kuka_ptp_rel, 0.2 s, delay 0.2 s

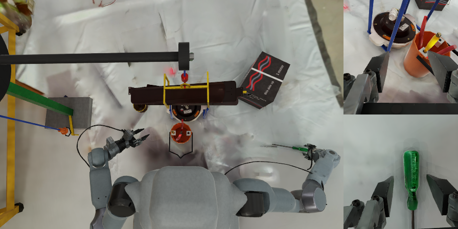R joints -72 37 29 35 135 -32 30, 197 -748 36, 21 -7 -97, -96 16 -22, 45. L joints 101 -66 -56 -108 -14 18 66, 279 231 267, 49 -71 -51, -67 -68 30, 49. Camera 127 -7 1591, 19 7 -98, 1 -100 -6

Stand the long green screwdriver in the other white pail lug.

R: PTP_REL {A1 2.28, A2 0.69, A3 -1.24, A4 -2.48, A5 -1.50, A6 -0.52, A7 -1.17}
R: GRIP(33.2)
L: GRIP(50.1)
